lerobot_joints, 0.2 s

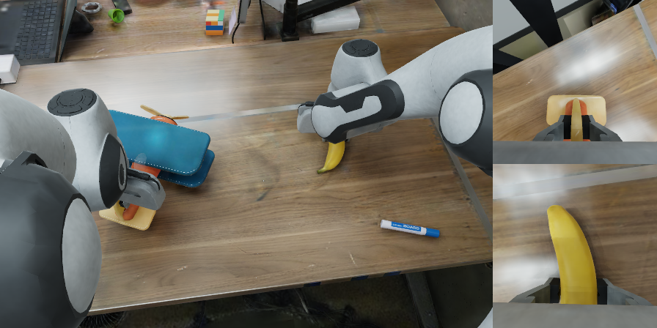R joints -18 46 18 -103 -23 145 66, 642 -257 20, 0 0 -100, -13 -99 0, 37. L joints -12 8 11 -144 -3 151 -108, 467 243 129, -1 0 -100, 44 90 -1, 10. Camera 5 57 882, 56 -8 -82, -14 -99 0
{"right_j1.pos": -18.4, "right_j2.pos": 45.6, "right_j3.pos": 17.7, "right_j4.pos": -103.0, "right_j5.pos": -22.6, "right_j6.pos": 145.0, "right_j7.pos": 66.0, "right_grip.pos": 47, "left_j1.pos": -12.1, "left_j2.pos": 7.8, "left_j3.pos": 10.7, "left_j4.pos": -143.7, "left_j5.pos": -3.0, "left_j6.pos": 151.1, "left_j7.pos": -107.8, "left_grip.pos": 13}

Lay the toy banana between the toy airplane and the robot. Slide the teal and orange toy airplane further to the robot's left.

{"right_j1.pos": -18.7, "right_j2.pos": 44.3, "right_j3.pos": 18.2, "right_j4.pos": -104.0, "right_j5.pos": -22.2, "right_j6.pos": 144.5, "right_j7.pos": 65.9, "right_grip.pos": 41, "left_j1.pos": -12.7, "left_j2.pos": 7.7, "left_j3.pos": 11.0, "left_j4.pos": -142.3, "left_j5.pos": -1.2, "left_j6.pos": 148.3, "left_j7.pos": -109.6, "left_grip.pos": 5}
